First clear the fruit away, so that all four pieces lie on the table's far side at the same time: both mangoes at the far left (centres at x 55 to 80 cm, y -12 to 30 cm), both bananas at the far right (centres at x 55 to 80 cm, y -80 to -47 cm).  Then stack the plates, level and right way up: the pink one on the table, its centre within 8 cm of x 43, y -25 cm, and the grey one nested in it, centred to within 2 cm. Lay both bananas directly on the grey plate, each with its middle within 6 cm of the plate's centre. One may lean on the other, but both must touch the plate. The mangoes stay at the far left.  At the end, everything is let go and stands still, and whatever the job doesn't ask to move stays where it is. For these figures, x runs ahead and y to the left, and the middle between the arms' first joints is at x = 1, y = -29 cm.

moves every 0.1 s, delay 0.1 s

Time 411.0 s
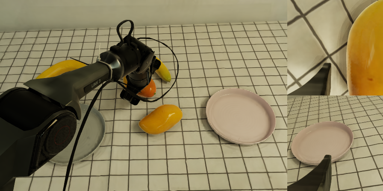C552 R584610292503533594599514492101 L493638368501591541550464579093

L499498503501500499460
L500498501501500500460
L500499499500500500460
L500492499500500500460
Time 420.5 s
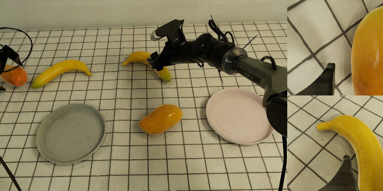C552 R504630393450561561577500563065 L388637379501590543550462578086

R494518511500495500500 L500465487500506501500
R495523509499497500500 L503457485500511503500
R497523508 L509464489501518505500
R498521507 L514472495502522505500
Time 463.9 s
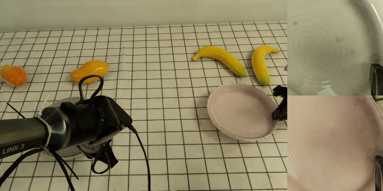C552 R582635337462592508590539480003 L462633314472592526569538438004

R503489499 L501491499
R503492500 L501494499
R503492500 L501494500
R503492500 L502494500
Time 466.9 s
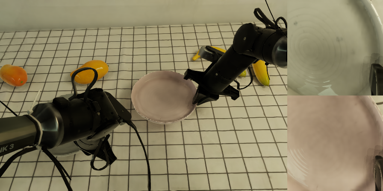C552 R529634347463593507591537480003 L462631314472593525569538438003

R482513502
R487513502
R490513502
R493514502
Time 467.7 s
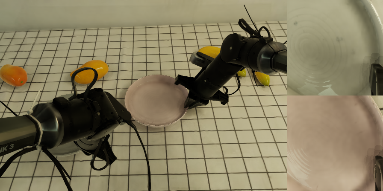C552 R525639348463593508590537480003 L462631314472593525569538438003

R496513498
R496511498
R496509498
R496508498500499501516
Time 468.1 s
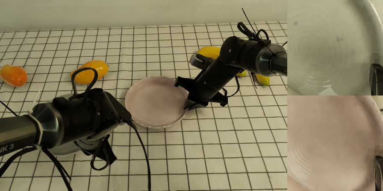C552 R525641348463593508590537479003 L462631314472593525569538438003

R496508498500499501516
R497507498500500500510
R498505498
R500504498
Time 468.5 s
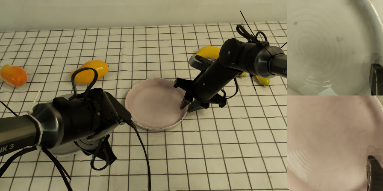C552 R524642348462592508590538480018 L462631314472593525569538438003

R501502499
hold
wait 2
R503489501500500500500 L505499503500504500498
R506478502501499500500 L510498505500507500498
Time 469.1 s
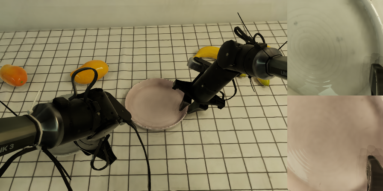C552 R524643347463592508590538480018 L462631314472593525569538438003

R511471510504495501500 L515498508499511500498
R515465521509492501500 L519499510499513500498
R519468531513489501500 L522501511499515500498
R521473535515487500500 L525501511499516499498
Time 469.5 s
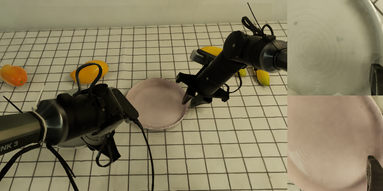C552 R527636352461591511591540488018 L467629317475593529560538429003

R522479536516485500540 L526502512499517499498
R522485536516485500540 L528502512499518499498
R522490535516486499531 L529502512500518500498
R522491535516486499511 L529502512500518500498
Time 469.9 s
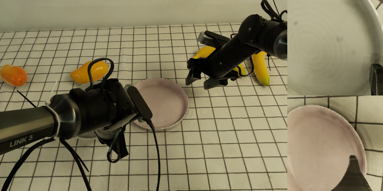C552 R534632364458589520591541509061 L475629321482593532545537418003

R524491535517486498500 L529502511501518499498
R525490536518487497500 L529502511501518499498
R527490536518487496500 L530502511501518499498
R528490536518487496500 L530503511501519500498
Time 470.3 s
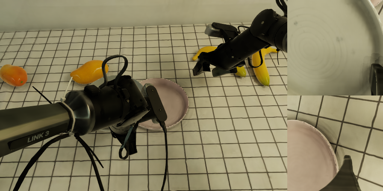C552 R541631375457586528589535530063 L484629324489593535528537411003

R530491535519488495500 L530503510502519500498
R531491534519488495500 L531504509502518500498
R532492533519489494500 L531505509502518500498
R531492530518489494500 L529505509502517499498
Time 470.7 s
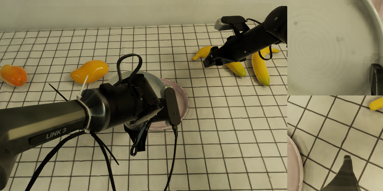C552 R550631385456581538585524547063 L493629327495592538509538408003

R523492522513492496500 L521505507502512499498
R521493519512494496500 L518507505502509499498
R519493517511495496500 L516508504501507499498
R518493516510495496500 L515509504501507499498
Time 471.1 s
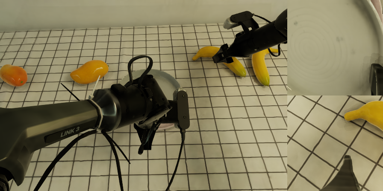C552 R556631391456579544581514557063 L498631329500592539498539408003

R517493515509496497500 L513507504501507499498
R512493511507497498500 L509505503501505499498
R510493509506498498500 L507506503501503499498
R510493509506498498500 L506507502
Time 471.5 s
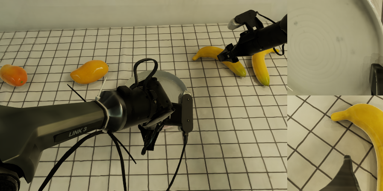C552 R560632394457577546579508561063 L500632329502592540493540409003

R511493509506498498500 L505508502
R512493509506498498500 L504508502
R512493509506499498500 L503508502
R511493509506499499500 L503508501
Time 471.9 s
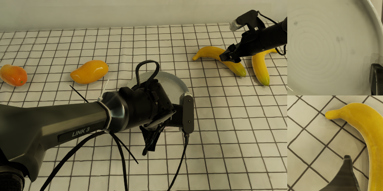C552 R562632395457577548577504563063 L501634330503592540493540409004

R508492508505499500500 L502508501
R506492506504500500500 L501507500
R505492505503500500500 L501506500
R504492504 L501506500
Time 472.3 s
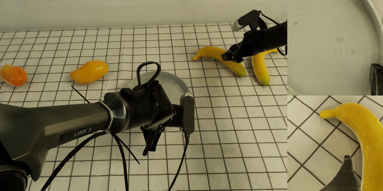C552 R563632396457576549577502564063 L501634330503592540493540409004

R504492504 L501505500
R504492504 L501505500
R503493503 L500504500
R502496502 L500503500
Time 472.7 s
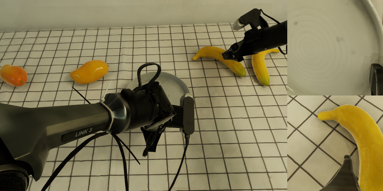C552 R564631397457575550577501564063 L501635330503591540493540409004

R501497501
R500498501
hold
hold
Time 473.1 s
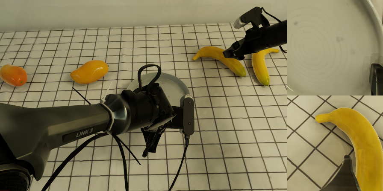C552 R564630398457574551577500564063 L501636330503591540493540409004

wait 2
R497510503 L500505500
R495519506 L500510500
R493526509 L500513500
R490529510 L500513500
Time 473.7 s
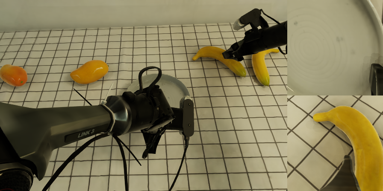C552 R564633399457574551577501564063 L501638330503591540493540409004

R489525509 L500508500
R489520508 L500504500
R492511505 L500502500
R494504503 L499502500
